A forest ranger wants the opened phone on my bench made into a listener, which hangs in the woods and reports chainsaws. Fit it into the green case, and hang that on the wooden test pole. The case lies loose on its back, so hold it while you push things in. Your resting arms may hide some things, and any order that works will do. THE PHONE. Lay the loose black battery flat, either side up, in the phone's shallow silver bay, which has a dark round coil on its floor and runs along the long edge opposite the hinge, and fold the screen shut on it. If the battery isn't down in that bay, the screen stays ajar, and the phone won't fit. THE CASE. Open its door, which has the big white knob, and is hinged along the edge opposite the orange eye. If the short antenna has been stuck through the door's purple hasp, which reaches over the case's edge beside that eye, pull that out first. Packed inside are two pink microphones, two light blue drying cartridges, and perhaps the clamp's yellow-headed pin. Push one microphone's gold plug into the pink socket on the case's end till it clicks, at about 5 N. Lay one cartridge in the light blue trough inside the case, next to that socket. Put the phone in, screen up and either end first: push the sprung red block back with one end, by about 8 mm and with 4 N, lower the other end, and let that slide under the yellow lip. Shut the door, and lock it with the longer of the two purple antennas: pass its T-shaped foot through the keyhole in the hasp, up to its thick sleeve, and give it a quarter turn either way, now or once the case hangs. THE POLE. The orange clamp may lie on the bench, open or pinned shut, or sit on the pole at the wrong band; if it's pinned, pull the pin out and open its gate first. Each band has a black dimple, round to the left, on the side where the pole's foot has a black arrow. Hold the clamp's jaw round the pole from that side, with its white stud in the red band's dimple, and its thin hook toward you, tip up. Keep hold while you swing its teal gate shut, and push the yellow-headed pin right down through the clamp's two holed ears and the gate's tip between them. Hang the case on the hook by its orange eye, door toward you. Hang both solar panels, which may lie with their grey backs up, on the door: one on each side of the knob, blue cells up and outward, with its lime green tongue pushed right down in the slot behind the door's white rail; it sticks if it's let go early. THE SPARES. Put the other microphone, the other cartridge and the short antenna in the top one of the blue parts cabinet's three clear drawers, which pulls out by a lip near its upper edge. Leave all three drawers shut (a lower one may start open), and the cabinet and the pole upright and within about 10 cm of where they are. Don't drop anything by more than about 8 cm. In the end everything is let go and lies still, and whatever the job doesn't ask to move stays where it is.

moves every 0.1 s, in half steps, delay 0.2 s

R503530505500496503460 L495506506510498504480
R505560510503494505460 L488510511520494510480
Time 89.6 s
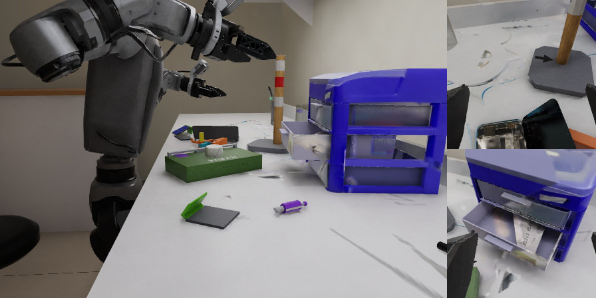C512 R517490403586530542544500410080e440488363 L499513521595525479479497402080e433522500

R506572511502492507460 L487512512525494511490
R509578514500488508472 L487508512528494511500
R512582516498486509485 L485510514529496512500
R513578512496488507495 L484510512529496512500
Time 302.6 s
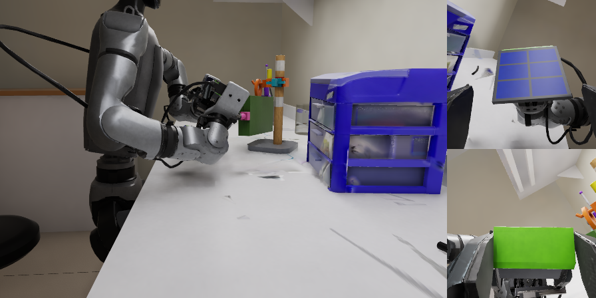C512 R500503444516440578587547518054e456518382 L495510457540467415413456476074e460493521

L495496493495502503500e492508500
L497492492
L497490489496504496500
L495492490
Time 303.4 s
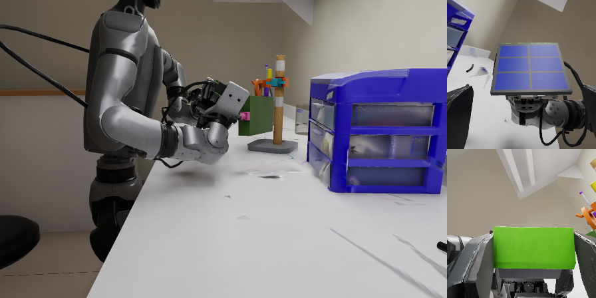C512 R500503444516440578587547518054e456518382 L494511456540466415415451479074e460495521

hold
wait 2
Le472510504
Le444522506
L503496500e428528503
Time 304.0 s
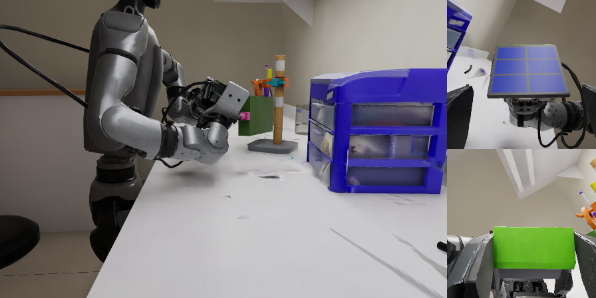C512 R500503444516440578587547518054e456518382 L494511456541465415415451480074e458496520

L508488500502502491500e432532495
L507490501504502493500e433536488
L503496503505502497500e431540481
L502504504507500501500e429544471
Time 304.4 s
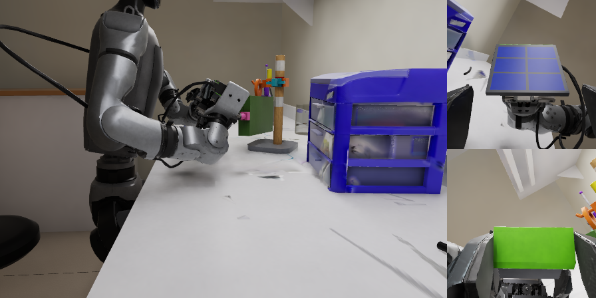C512 R500503444516440578587547518054e456518382 L494510456541463417416450481074e448501520

L499508507506500502500e428550463
L499512510507498504500e431552454
L501514514507494507500e434554444
L502514515507492507500e441554437
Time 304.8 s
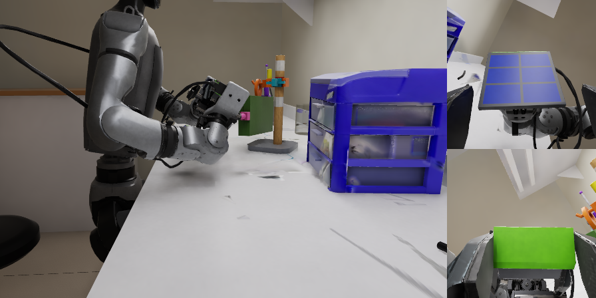C512 R500503444516440578587547518054e456518382 L494509454537461416414452484074e439510515

L502514515505492507500e452554428
L504514514505494507500e465546434
L502514513502494507500
L502510510502494507500
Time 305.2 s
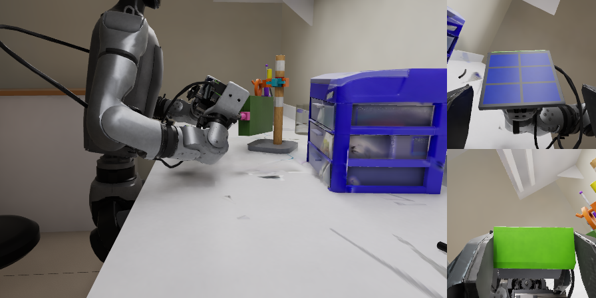C512 R500503444516440578587547518054e456518382 L494509455538463415414453482074e433516508

L500506506498496506500
hold
hold
hold
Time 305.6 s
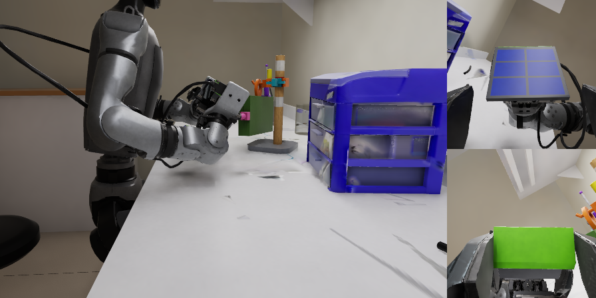C512 R500503444516440578587547518054e456518382 L494510456540465415415451480074e430519503

hold
hold
hold
hold
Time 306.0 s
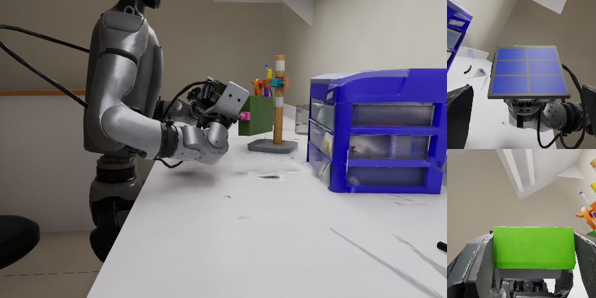C512 R500503444516440578587547518054e456518382 L494511456540465416415450480074e430520502

L504494487
L509490475
L507490477
L507492477
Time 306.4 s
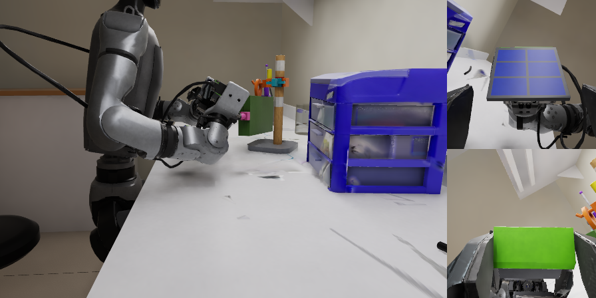C512 R500503444516440578587547518054e456518382 L495510455541465416416450480074e430520502

L506492478
L507492480
L506494481
L506494481
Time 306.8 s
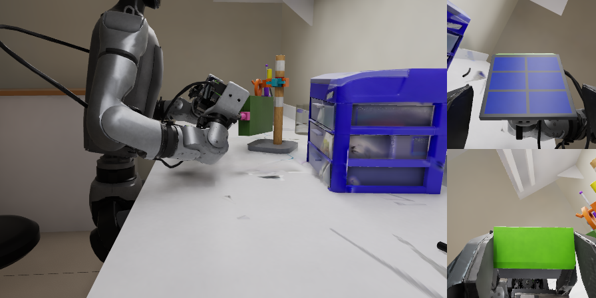C512 R500503444516440578587547518054e456518382 L496508451541465416416450480074e432521501

L506494481
L504496487
L502496489
L502496489
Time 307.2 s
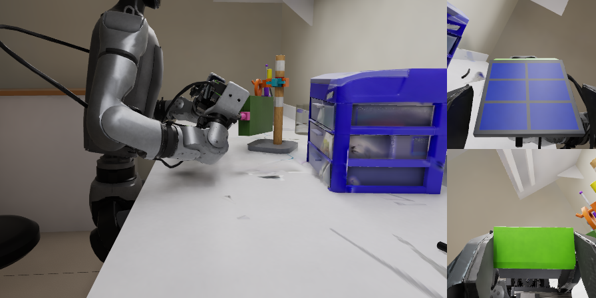C512 R500503444516440578587547518054e456518382 L497507449541465416416450480074e434522500

L502496491
L501496493
L501498496501502499460
L501498496500502497460
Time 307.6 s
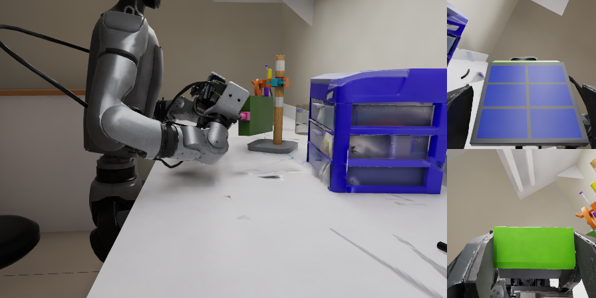C512 R500503444516440578587547518054e456518382 L497507448541465416416450480074e434522500

L500498497500502497460
L500500497500500500460
L500498497500500500460
L500498497500500500460
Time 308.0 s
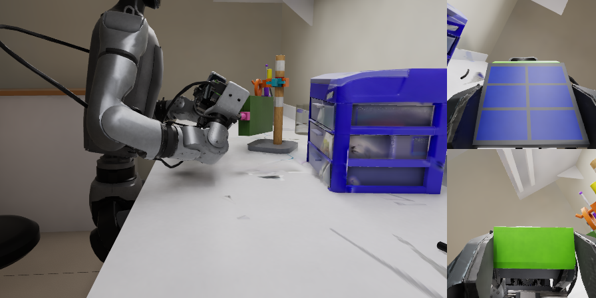C512 R500503444516440578587546518054e456518382 L498507448540465416415451480059e434523500

hold
hold
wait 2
R500502503500500500514
R499502501500500500513
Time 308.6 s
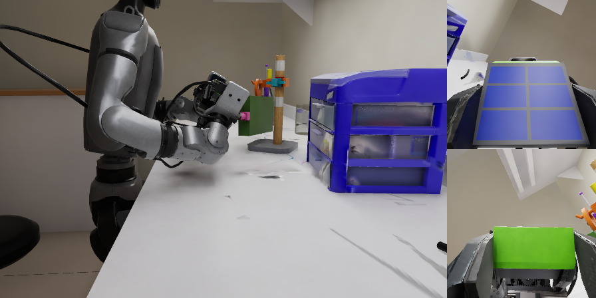C512 R501503444516440578587546518054e456518382 L498507448541465416415451480059e434523500

R499500501500500500510
hold
hold
hold
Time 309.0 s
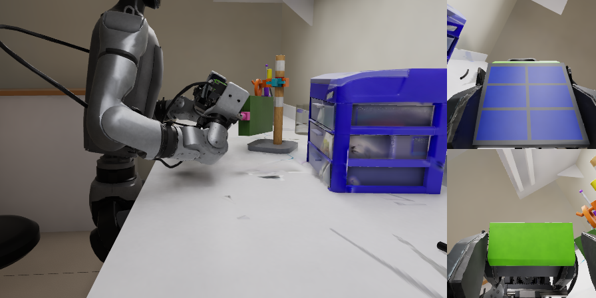C512 R500503444516440578586547519065e455518381 L497507447540465415415451480059e435523500

hold
R499510483
R495522469
R495532458
R496532456
R493520459493508493500 L495496530504488496490
R491510462485516487500 L488490559508474491490
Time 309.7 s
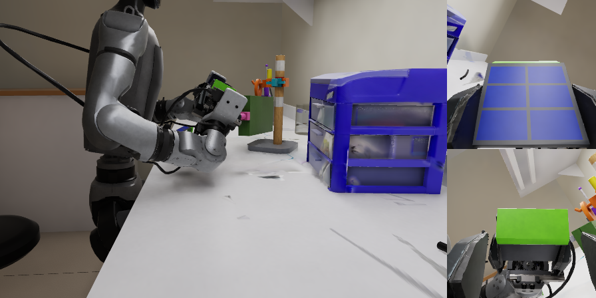C512 R499508438515440579587546519065e453517380 L498507447540465415415451480059e433522500

R491502474487514488500 L486484555508476488490
R492496488485516484500 L489476557507474483490
R494496495481520483500 L490478569510468482490
R494496498484514485500 L493484553509476487490
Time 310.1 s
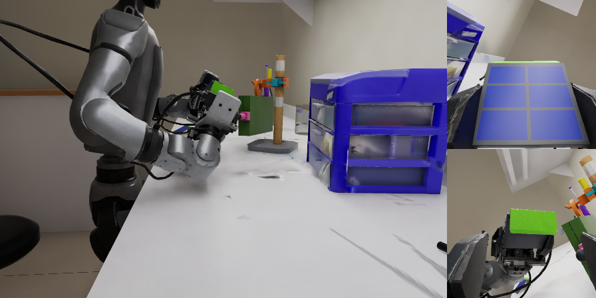C512 R497509433518444581590543509065e450515378 L496507455550467420417454467059e427519501

R495494509485514484500 L497484551509474484490
R494496519481518483500 L499490558512470484490
R492498515485514487500 L499496574514460481490
R496498507494506492500 L502498576516460482490
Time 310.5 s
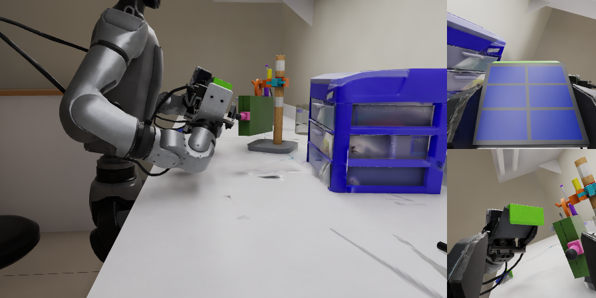C512 R496509434521451585594535496065e447513376 L495505466560467427421462452059e421516500

L505500579516458482490
L503502578516458485490
L514504569516460485490
L523506558515464486490
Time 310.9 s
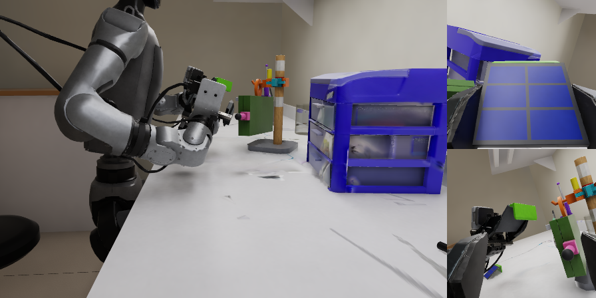C512 R496508435522454586595530491065e446513376 L495504479573465441432475431059e416515497

L525508544512472489490
L524510530508478494490
L525510520508482497490
L522508514505486497490
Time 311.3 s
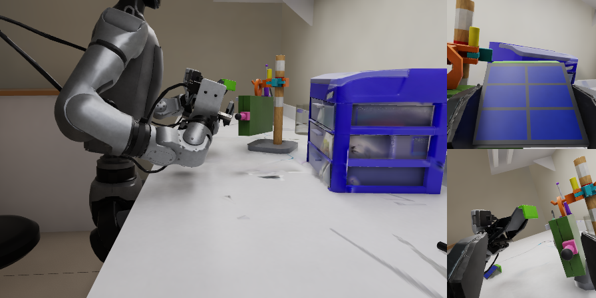C512 R496508435523454586595530491065e446513377 L500505488581463454446485417059e418518494

L519508509505490497490
L516508509504490498490
L515506508504492498490
L515506508504492498490
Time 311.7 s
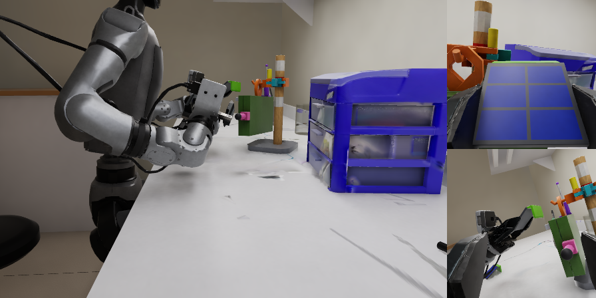C512 R496508435523454586595530491065e446513377 L503506491583462459452489413059e421520493

L516506506503492497490
L510506504501494499490
L504504501
hold
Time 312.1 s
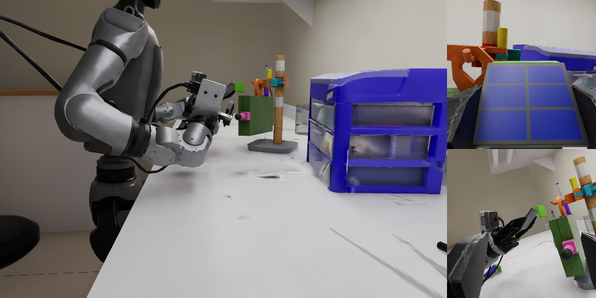C512 R496508435523454586595530491065e446513377 L506507492584462462455491411059e423522492

hold
hold
L505508494
L509516490
L512516489
